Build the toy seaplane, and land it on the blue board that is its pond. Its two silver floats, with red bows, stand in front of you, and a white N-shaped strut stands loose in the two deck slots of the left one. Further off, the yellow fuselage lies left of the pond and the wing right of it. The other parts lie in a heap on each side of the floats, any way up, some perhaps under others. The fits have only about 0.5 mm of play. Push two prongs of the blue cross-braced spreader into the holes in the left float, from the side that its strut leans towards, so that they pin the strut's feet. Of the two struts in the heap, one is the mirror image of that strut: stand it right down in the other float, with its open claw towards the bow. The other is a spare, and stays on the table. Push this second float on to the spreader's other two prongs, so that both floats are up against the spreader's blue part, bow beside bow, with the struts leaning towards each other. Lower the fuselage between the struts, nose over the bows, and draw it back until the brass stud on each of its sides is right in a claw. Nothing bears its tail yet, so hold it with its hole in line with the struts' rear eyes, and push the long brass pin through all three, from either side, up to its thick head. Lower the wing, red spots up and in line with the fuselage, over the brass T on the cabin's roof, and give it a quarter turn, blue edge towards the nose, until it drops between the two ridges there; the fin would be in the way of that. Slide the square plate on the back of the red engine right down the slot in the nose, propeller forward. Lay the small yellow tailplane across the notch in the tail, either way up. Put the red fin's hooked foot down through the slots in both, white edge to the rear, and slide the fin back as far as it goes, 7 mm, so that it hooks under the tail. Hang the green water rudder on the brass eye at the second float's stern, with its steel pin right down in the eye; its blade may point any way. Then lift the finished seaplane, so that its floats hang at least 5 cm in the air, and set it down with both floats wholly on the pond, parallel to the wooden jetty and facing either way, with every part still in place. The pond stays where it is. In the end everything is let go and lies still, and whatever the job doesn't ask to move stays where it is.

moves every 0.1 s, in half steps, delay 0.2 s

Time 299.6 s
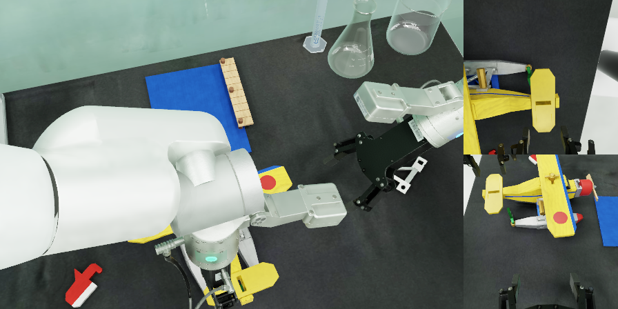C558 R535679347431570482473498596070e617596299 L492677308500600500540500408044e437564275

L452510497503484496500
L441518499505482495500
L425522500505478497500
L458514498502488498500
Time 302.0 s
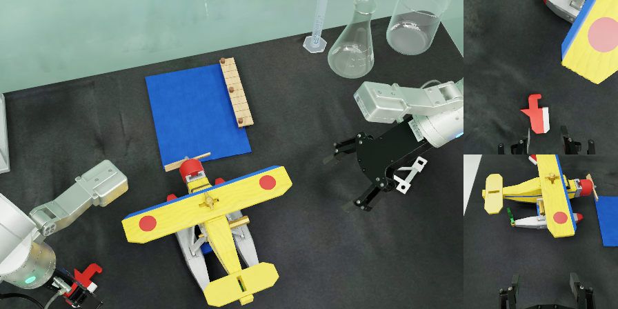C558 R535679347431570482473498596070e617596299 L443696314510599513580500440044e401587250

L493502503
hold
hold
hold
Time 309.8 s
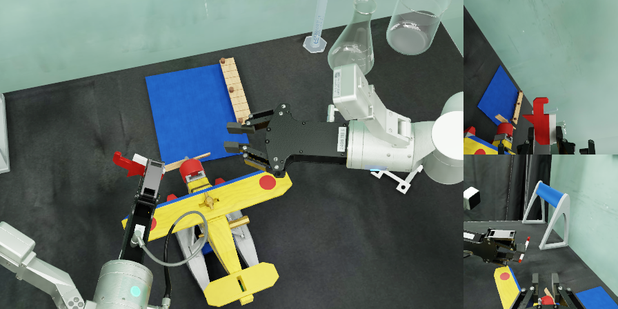C558 R496647346402514515513482598019e620604297 L474656340508516598529405513029e403625238

L538490513518490467490
L538488513518492469490
L534492513515492472490e571578471
L524496511510494481490e561564467
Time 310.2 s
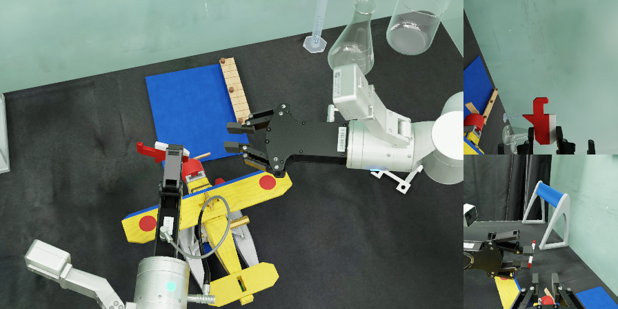C558 R496647346402514515513482598019e620604297 L481652343503500600506400500029e414641236

L517502505505496483490
L515496507507496485490
L515496505507496487490
L513498505506498489490e540530481
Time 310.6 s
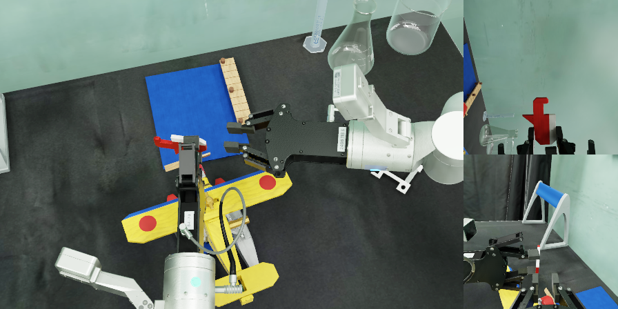C558 R496647346402514515513482598019e620604297 L486650345499493600493401493029e424651233

L513498505506498491490e541528477
L509500504504498489490
L511496504506498489490
L507498503505498493490
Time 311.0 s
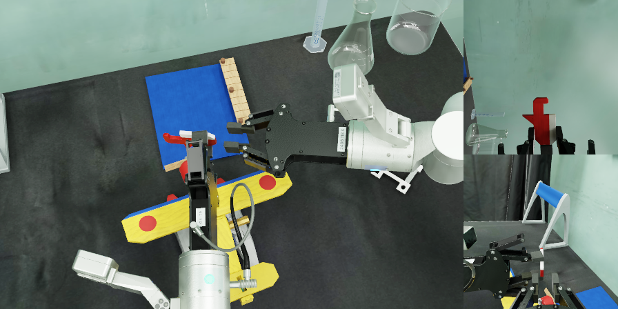C558 R496647346402514515513482598019e620604297 L489649346497487599485402487029e432657230

L506502501
hold
hold
hold
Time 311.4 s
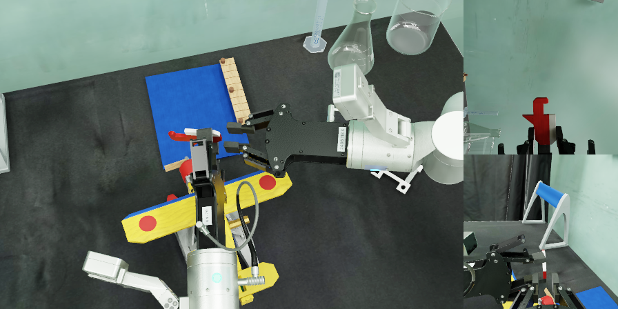C558 R496647346402514515513482598019e620604297 L490648347495484599481403483029e435659229

R496500501
R489500502502500498500
R489502502
R489502502
R489502504
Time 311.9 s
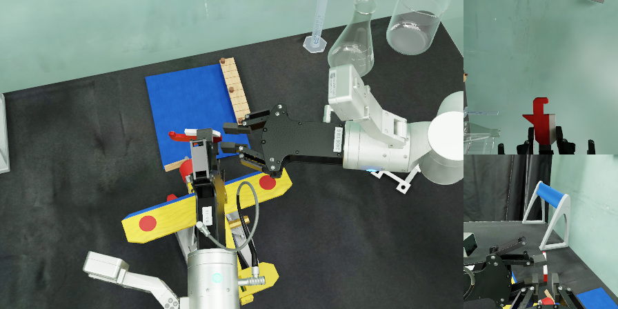C558 R495647346402514515513482598019e619604297 L490648347495484599481403484029e436659229

R487502504502498500500
R493502505
R493502505
R489502504
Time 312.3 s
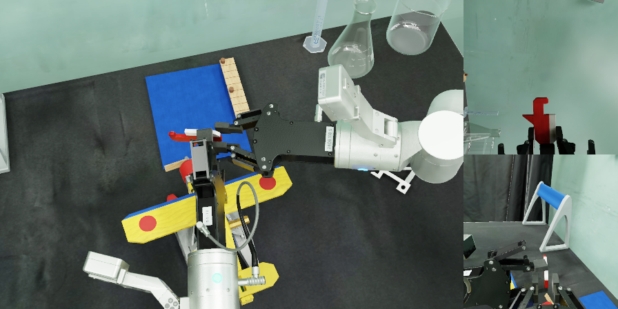C558 R493647346402514515512481597019e617604299 L490648347495484599481403484029e436659229

R489502504
R491504504
R491504504
R493504503
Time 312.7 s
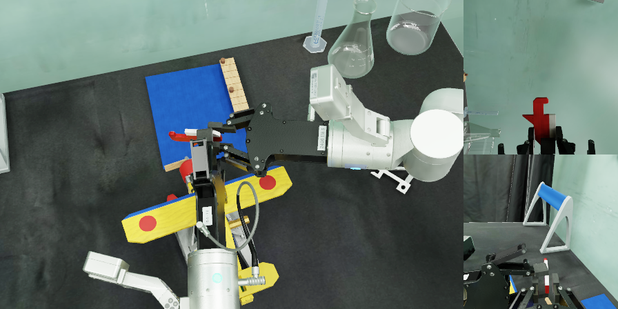C558 R490647347402514514512481597019e616605300 L490648347495484599481403484029e436659229

hold
R501502504500502498481
R503500505500502498481
R502500502500500500491
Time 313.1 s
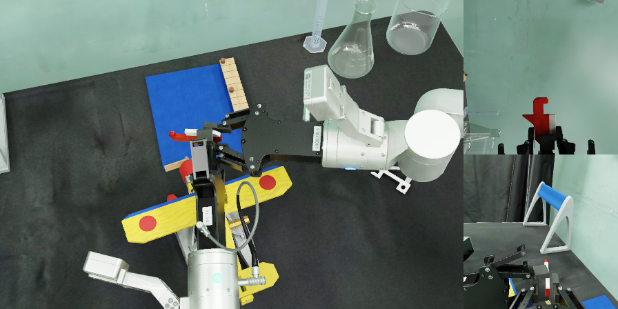C558 R489648347402514515512481597014e615605300 L490648347495484599481403484029e436659229

R502500500500500500495
R502500500500500500495
R500500500500500500495
hold
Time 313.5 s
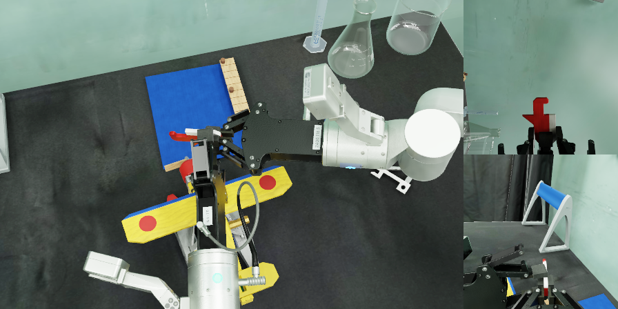C558 R489648347402514515512481597005e615605300 L491648347495484599481403483029e436659229

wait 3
L500502500500500500514
L500502500500500500513
L498502502498500500512
L500498500
hold
hold
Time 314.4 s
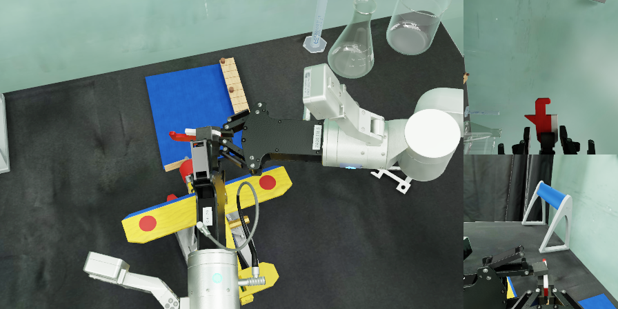C558 R489648347402514515512481597005e615605300 L491649347495485599481403484041e436659229

hold
L501500492
L501502484
L500508465500502502500
L501512453499502504500
